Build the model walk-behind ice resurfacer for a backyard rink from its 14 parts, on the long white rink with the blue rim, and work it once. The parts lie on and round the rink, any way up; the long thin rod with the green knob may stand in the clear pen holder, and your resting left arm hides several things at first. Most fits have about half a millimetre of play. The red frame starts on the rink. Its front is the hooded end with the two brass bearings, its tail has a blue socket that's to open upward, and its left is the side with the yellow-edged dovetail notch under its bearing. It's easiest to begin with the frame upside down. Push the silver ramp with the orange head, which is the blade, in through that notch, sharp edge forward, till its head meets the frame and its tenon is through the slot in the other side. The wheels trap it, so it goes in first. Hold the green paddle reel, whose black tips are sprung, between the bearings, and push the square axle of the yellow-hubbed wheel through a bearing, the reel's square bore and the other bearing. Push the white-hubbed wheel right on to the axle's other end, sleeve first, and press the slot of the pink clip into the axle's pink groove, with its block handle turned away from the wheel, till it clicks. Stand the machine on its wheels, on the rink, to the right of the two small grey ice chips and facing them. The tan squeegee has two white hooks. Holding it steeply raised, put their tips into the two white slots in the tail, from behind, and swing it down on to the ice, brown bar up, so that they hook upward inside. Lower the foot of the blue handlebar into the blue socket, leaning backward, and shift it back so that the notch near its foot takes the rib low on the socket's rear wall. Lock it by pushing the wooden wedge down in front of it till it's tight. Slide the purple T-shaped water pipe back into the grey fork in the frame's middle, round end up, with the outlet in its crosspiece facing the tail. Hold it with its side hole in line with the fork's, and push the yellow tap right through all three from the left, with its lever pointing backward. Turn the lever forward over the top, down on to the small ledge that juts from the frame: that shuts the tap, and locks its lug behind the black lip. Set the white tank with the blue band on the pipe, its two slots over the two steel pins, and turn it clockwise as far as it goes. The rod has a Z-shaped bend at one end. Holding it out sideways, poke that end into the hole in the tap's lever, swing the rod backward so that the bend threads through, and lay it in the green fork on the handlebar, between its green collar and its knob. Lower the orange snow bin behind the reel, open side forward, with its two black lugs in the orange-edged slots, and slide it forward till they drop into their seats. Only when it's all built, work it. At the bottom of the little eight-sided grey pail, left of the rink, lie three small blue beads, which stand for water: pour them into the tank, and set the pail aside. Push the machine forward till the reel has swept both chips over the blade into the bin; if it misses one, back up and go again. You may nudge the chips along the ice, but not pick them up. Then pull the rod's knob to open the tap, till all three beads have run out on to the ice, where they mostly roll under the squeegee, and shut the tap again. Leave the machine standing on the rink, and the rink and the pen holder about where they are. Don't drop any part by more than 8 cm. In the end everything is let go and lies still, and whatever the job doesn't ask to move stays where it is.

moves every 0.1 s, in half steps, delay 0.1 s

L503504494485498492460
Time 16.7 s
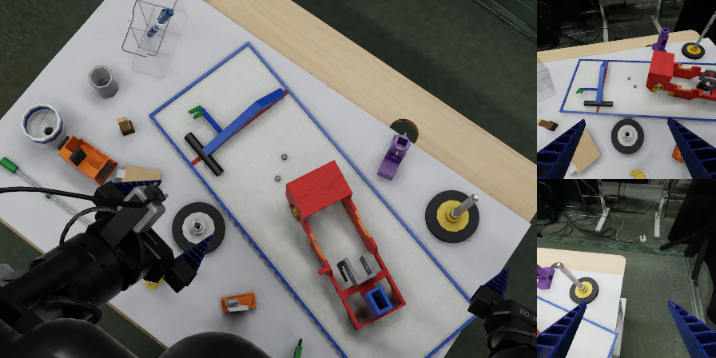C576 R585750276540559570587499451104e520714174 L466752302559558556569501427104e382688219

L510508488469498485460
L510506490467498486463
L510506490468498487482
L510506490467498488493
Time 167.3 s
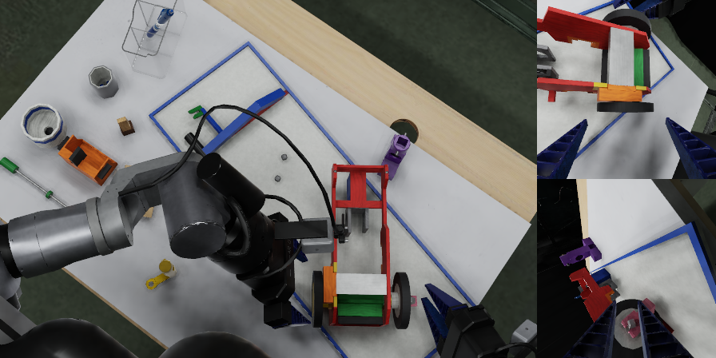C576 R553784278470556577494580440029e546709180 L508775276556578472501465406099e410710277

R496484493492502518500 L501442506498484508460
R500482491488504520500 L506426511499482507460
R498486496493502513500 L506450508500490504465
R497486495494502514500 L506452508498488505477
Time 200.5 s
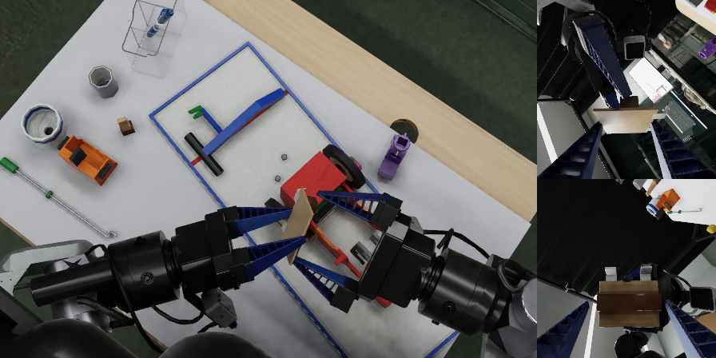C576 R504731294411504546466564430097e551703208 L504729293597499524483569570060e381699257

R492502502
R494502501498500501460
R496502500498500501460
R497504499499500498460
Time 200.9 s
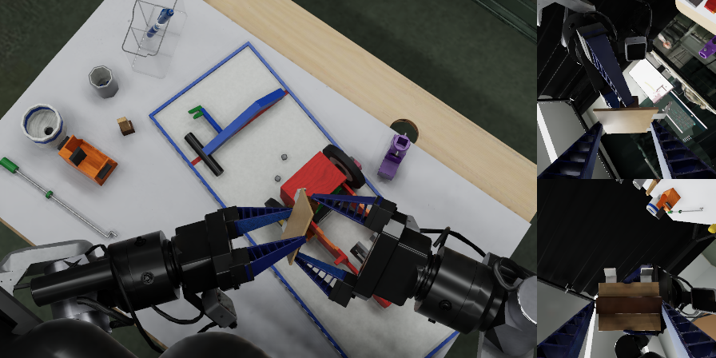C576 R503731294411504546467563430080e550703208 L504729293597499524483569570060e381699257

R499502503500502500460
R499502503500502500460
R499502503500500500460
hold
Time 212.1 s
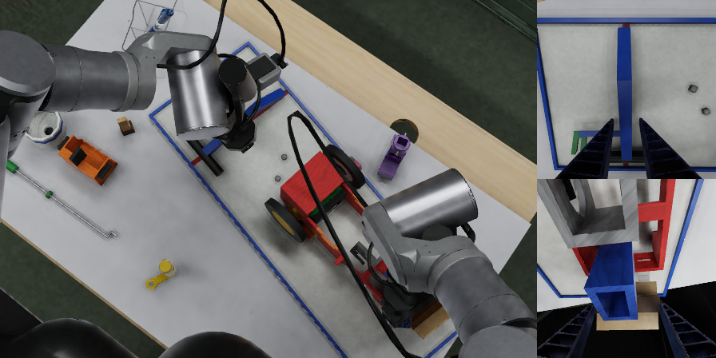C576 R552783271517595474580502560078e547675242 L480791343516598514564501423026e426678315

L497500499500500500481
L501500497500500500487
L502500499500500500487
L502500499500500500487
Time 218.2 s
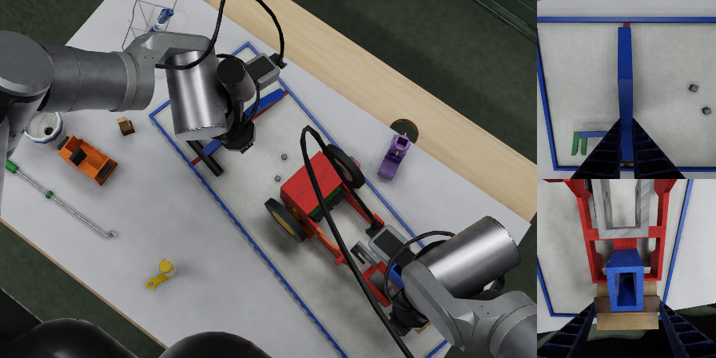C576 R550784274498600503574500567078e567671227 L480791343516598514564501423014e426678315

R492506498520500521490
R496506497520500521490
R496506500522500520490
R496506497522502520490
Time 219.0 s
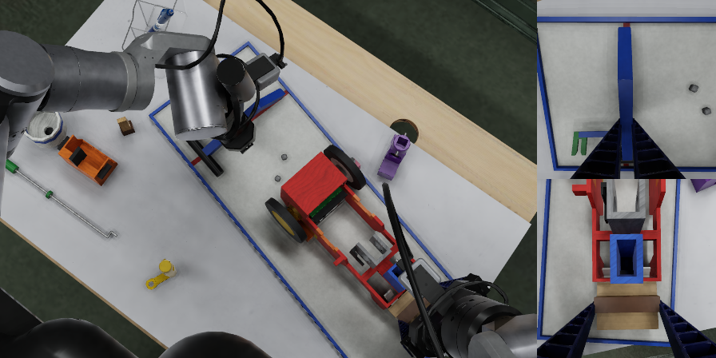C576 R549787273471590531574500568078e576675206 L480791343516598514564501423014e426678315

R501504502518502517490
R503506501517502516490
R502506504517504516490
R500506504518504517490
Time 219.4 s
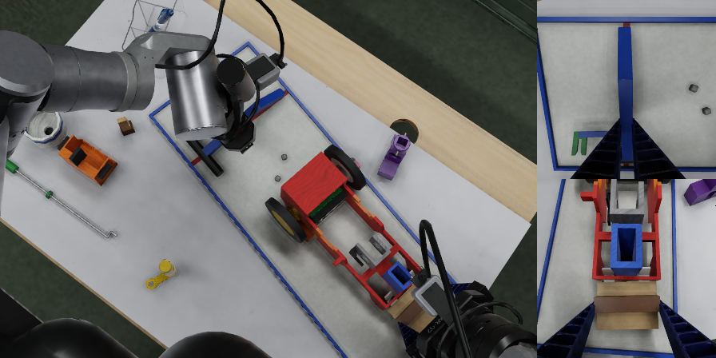C576 R549788273461582542573499569078e575681197 L480791343516598514564501423014e426678315

R500506504518504520490
R501506506518504520490
R503506505519504519490
R502506504519504519490
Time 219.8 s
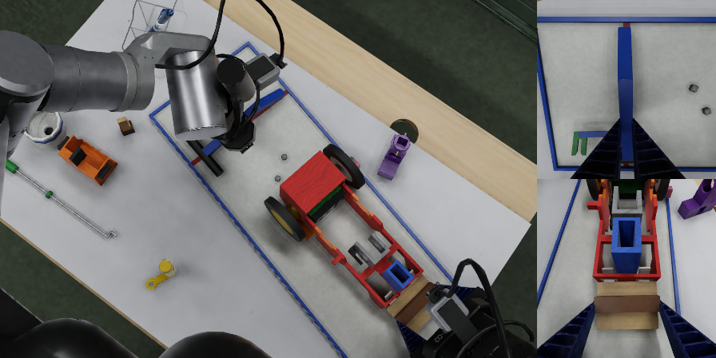C576 R549789274451569553573500569078e569691191 L480791343516598514564501423014e426678315

R504506503510506510490
R505502502
R503496505
R500498504
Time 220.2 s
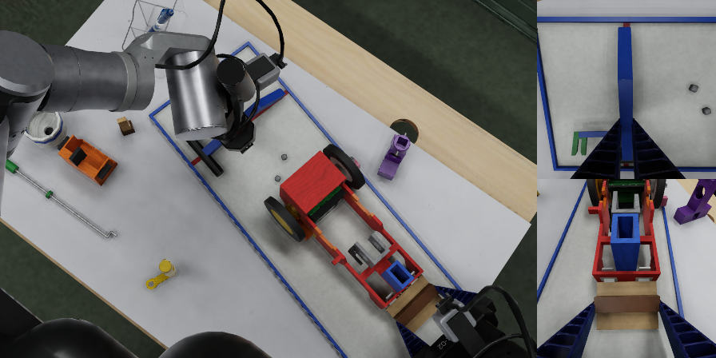C576 R549790273447563558574500567078e565696191 L480791343516598514564501423014e426678315

R500498504
R500498504
R500498504
R500498504
R500498504
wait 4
R501498502500500500514
R501498502500500500513
R501498502500498500510
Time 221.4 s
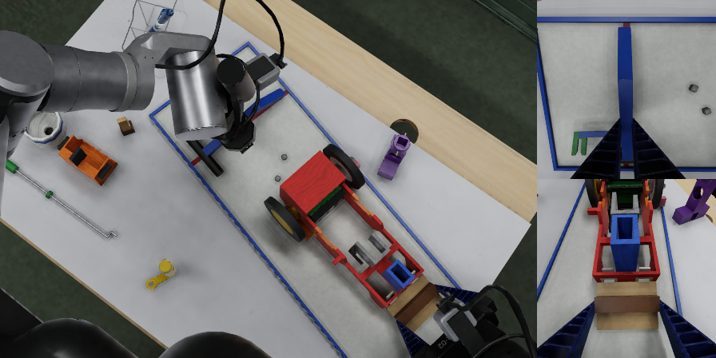C576 R549790274448562558574500567084e565696191 L480791343516598514564501423014e426678315

hold
hold
hold
R517476477 L505456493496496500490
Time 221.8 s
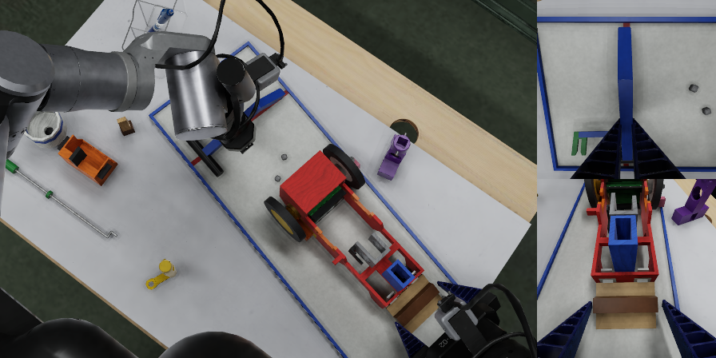C576 R549790274448562558574500567089e565695190 L480791343516598514564501423014e425677316

R539452454 L511410487494492501490
R550446441 L537412476486484499490
R543444445 L552436454478476498490
R540450452 L549454456479474500490
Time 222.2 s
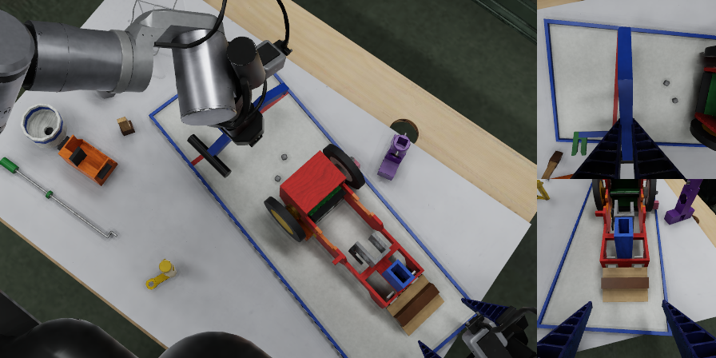C576 R557780266448563558574500567089e571689182 L484778338514599507572495431014e424670318

R537454455 L546460462482478500490
R526464464 L532470471485482501490
R513484482 L534470470485480501490e519506497
R499498494 L540466465480476501490e520508496
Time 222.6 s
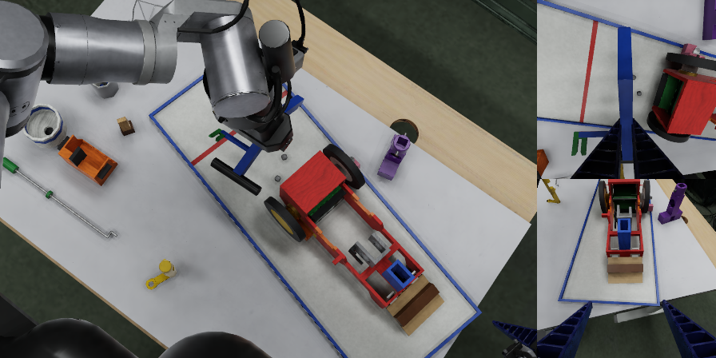C576 R564772258448563558574500567089e574682174 L492770330513599497582487444014e429669319

L534474470486482499490
L532474476487480500490
L538468461480476501490
L535474472486484499490
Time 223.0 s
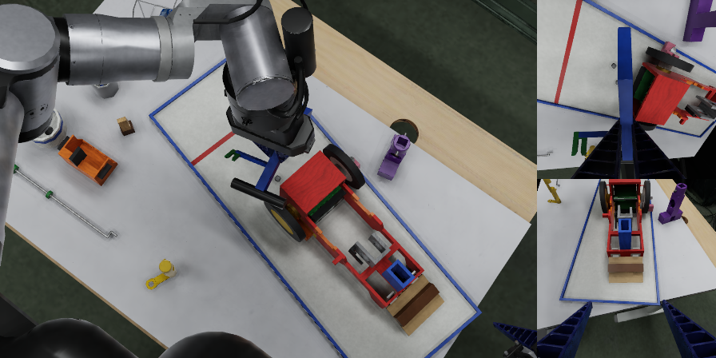C576 R564772258447563558574500567089e574681174 L499764322513598486590482460014e433670318

L532478474487482500490
L539472463480474501490
L533476473487484500490
L530478475487482500490
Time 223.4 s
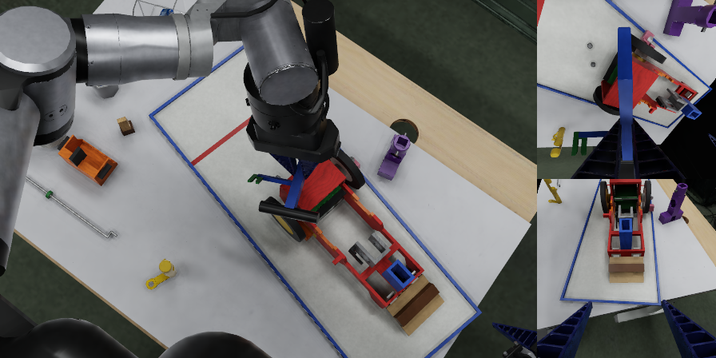C576 R564772257447562558574500567089e574681174 L507759315516596477595479475014e437670318

L540474460480474501490
L533480473487484500490
L532480474487484500490
L541476462479474502490
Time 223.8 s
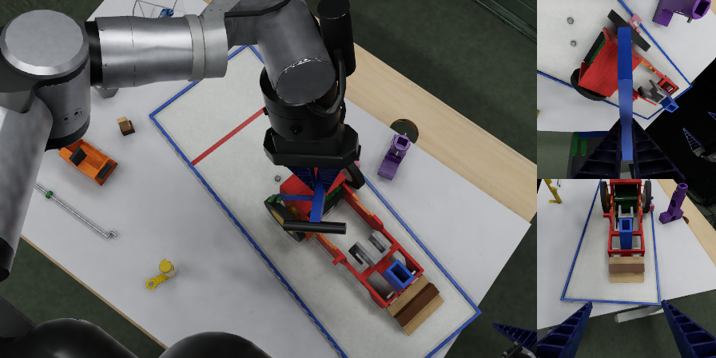C576 R564772257447562558574500567089e574681174 L513755309519593469597478491014e441671317

L532482471486482499490e510516493
L530484475486482499490e507516492
L539478459478474501490
L530484471485484501490
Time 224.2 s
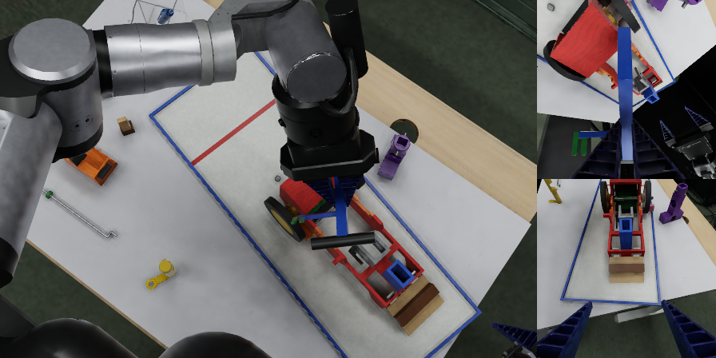C576 R564772257447562558574500567089e574681174 L521751302524589460597478510014e443673316

L529486473487484500490
L543482461480474501490
L531486470486484499490
L529488469485484501490
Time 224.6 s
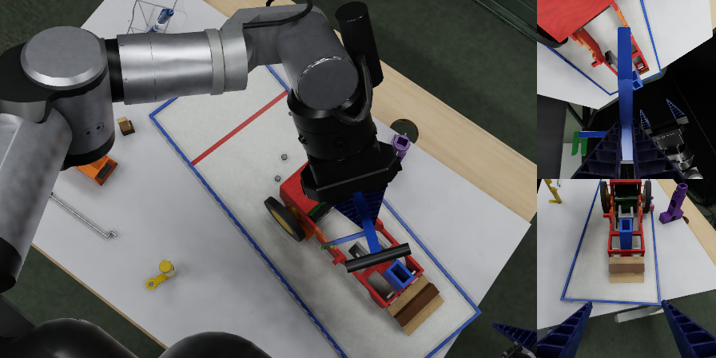C576 R564772257447562558574500567089e574681174 L528747295529584454595481526014e445675314

L542484460479474502490
L552482449475472500490
L548484450475472500490
L529490469487484500490
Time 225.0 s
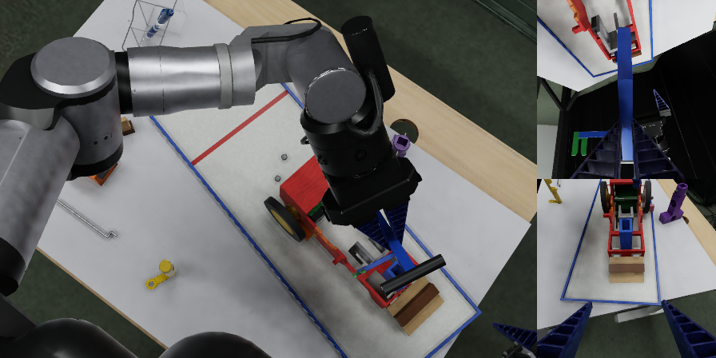C576 R564772257447562558574500567089e574681174 L537744287538577448588488546014e447678312

L524492473488486499490e499522489
L532492471485480501490e500526487
L530492466484482500490
L517494484493492499490
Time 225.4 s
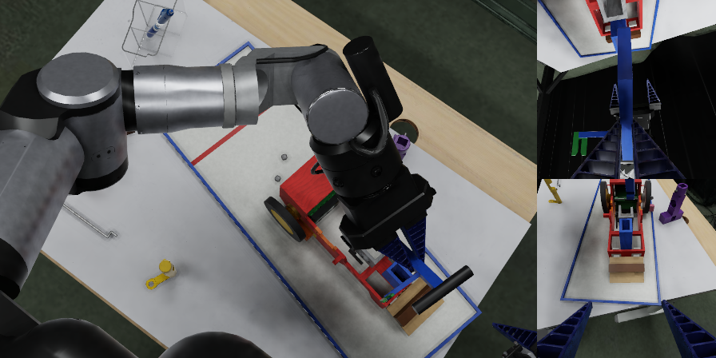C576 R564772257447562558574500567089e574681174 L543743280544572446581494558014e447682310

L511504487495494498490
L514510488493492499490
L511514487494492501490
L511510492494492501490
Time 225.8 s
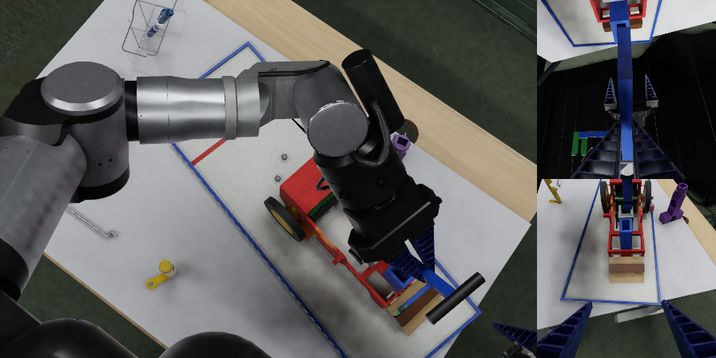C576 R564772257447562558574500567089e574681174 L546744277548568445577497563014e448684308

L508510494496494500490
L506510494496496500490
L506508494496496502490
L508508494496494502490
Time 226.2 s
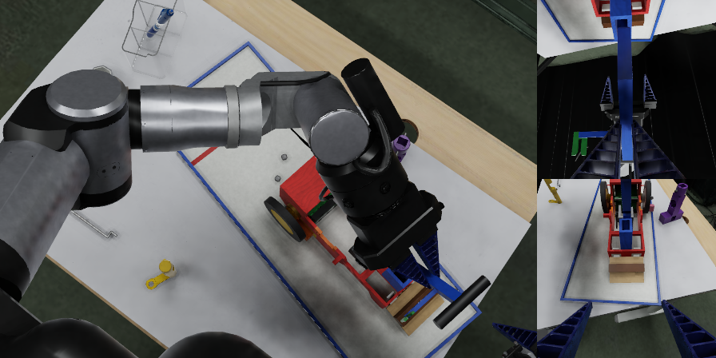C576 R564772257447562558574500567089e574681174 L548745276549567445576498565014e448686307

L506506494496496500490
L503506496
L500502500
hold
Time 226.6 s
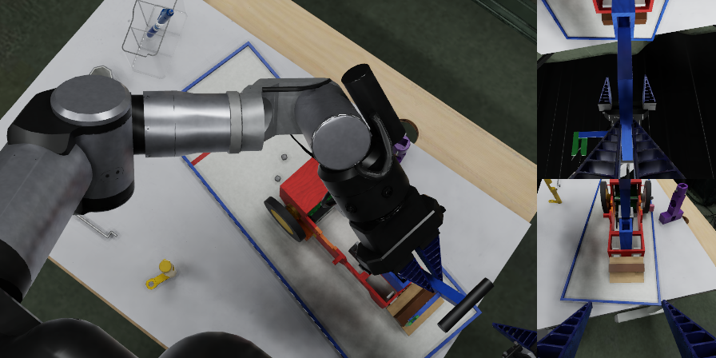C576 R564772257447562558574500567089e574681174 L549746275550566444574500567014e449687306

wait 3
L500502500
L502506499496500497490
L502510499
L499516503
L501512502
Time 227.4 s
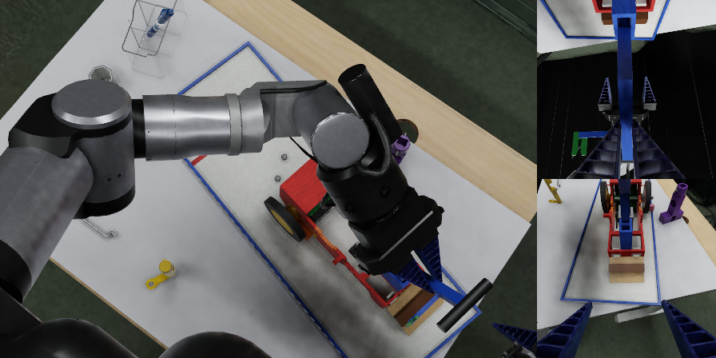C576 R564772257447562558574500567089e574681174 L549748274551565443574500567014e449688305

L500512500
L500512500
L500512500
L500512500
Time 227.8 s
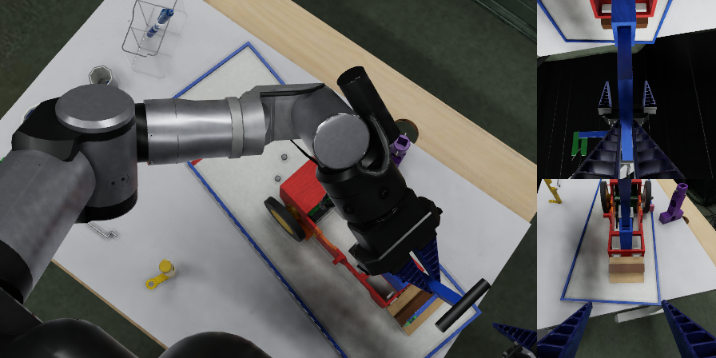C576 R564772257447562558574500567089e574681174 L549750275551565443574500567014e450689304

L500514500
L500514500
L500512500
L500512500
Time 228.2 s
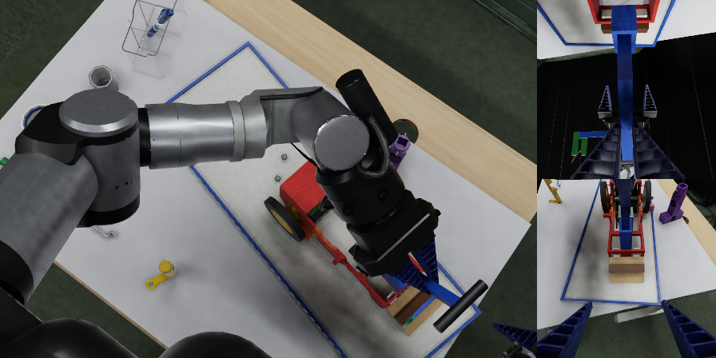C576 R564772257447562558574500567089e574681174 L549752274551565443575500567014e450690303

L501512502
L501512502
L500512500
L500512500
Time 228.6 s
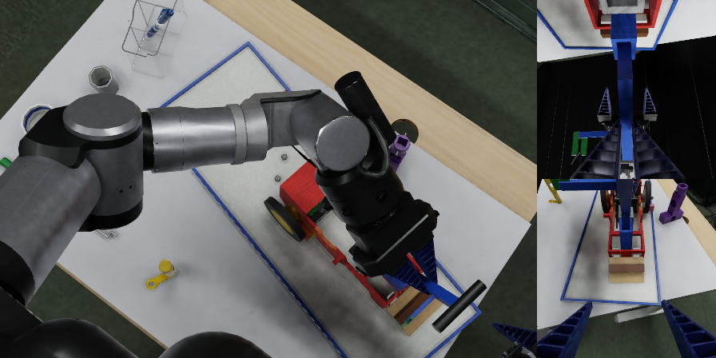C576 R564772257447562558574500567089e574681174 L549755275551565443574500567014e451690302

L500512500
L500514500
L500514500
L500512500
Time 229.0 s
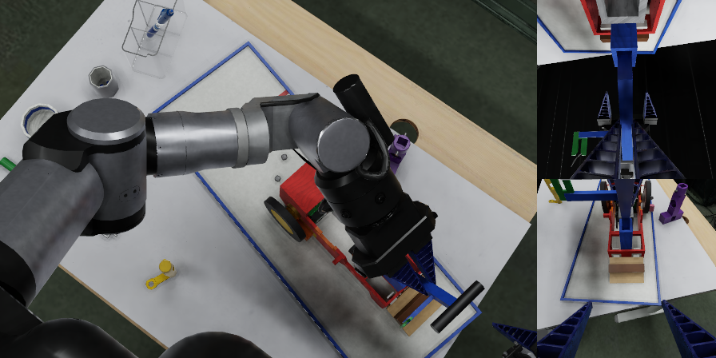C576 R564772257447562558574500567089e574681174 L549757275551565443574500567014e452691301

L500512500
L500512500
L500510500
L500508500
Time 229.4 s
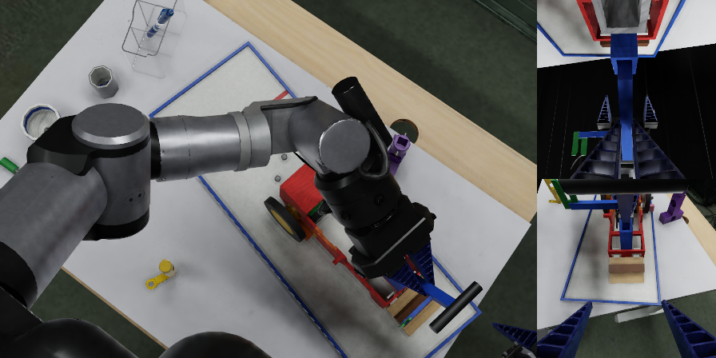C576 R564772257447562558574500567089e574681174 L549759275551565443574500567014e453692300

L500508500
L500508500
L500504500
hold
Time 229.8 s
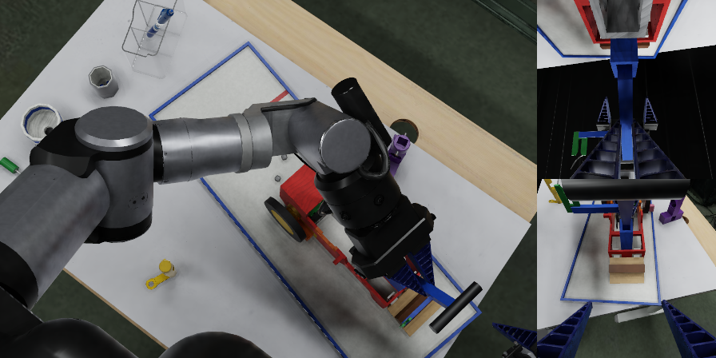C576 R564772257447562558574500567089e574681174 L549760275551564443574500567014e453692299

L499504498
L499504498
L498504501
L498504501
L499504498
L499504498
hold
L497504499
L497504499
L501502497
L503502496
L503502496
L504500495
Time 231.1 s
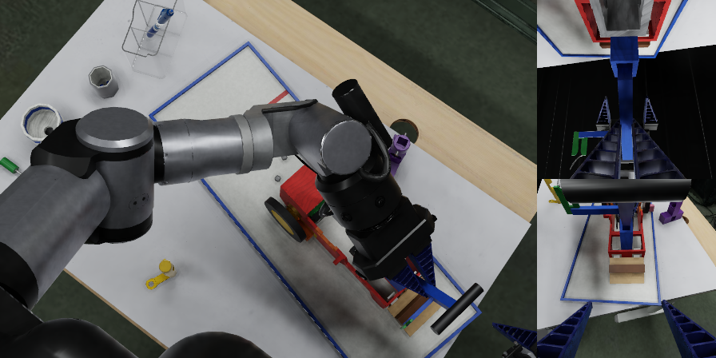C576 R564772257447562558574500567089e574681174 L550760274551564443574500567014e454692299

L504500495
L504500495502498499490
hold
hold
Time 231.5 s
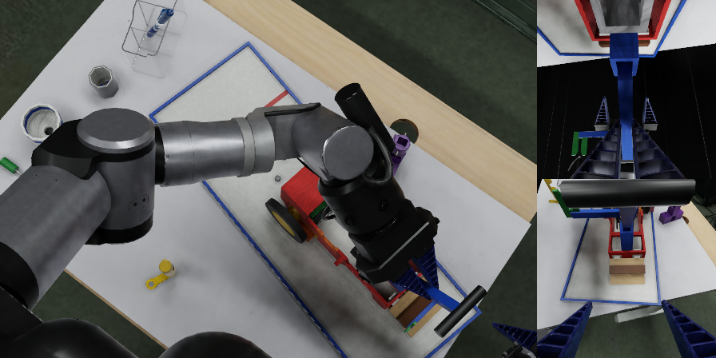C576 R564772257447562558574500567089e574681174 L550760273552565444574500568014e454692299

hold
hold
L500500500500502500516
L500500500500502500516
L501498502500500500512
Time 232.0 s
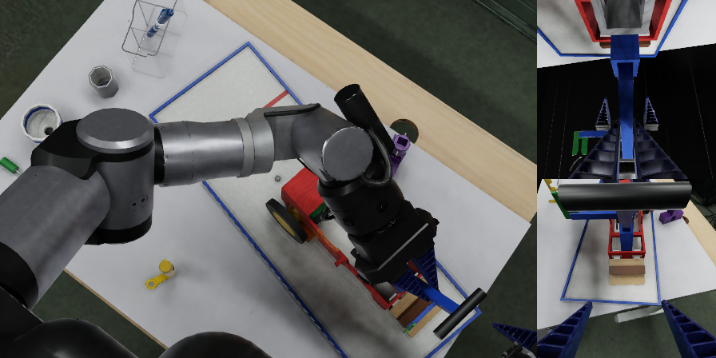C576 R564772257447562558574500567089e574681174 L550760273551565444574500567022e453692299

hold
hold
hold
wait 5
R473494492497506511460 L482484517
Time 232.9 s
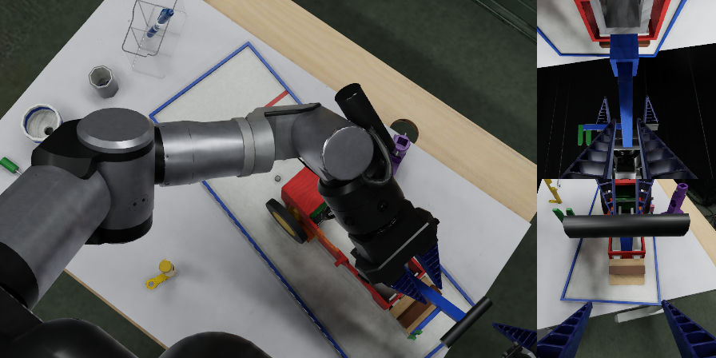C576 R564772257447562558574500567089e574681173 L550760273551565444574500567028e453692300

R444490484494512519460 L462470536
R432490479492512520460 L454466541502502499500
R436490486491512521478 L450484533505504497505
R442488493492512523491 L443502533510506497505
